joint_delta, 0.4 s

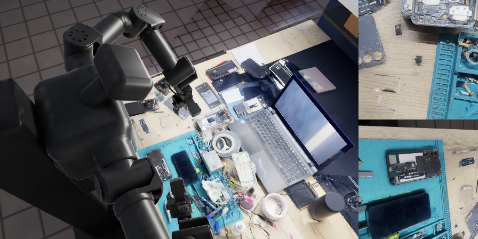R joints 17 -98 49 -136 -27 0 7, 147 -203 137, 12 65 -75, 98 -18 0, 33. L joints -74 41 -110 -110 43 66 -19, 352 184 59, -1 1 -100, -100 -9 1, 43. Camera 33 -476 1231, 21 46 -87, 91 -41 0

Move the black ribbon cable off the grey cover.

R500500500500500500500501 L525440593700561519488501
